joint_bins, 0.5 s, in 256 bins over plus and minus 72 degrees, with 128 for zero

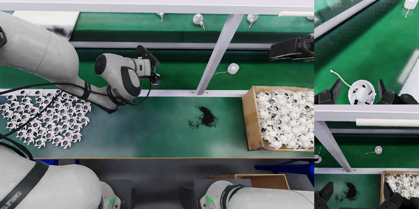R joints -3 -65 -9 -162 -5 128 -6, 353 -305 415, 52 -1 -86, -2 -100 -1, 89. L joints -140 -54 127 -137 -8 201 70, 568 15 46, 43 -55 -72, -79 -62 0, 68. Camera 76 27 720, 43 -2 -90, -1 -100 2

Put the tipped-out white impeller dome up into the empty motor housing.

128 128 128 128 128 128 128 255 149 136 117 114 132 125 129 239
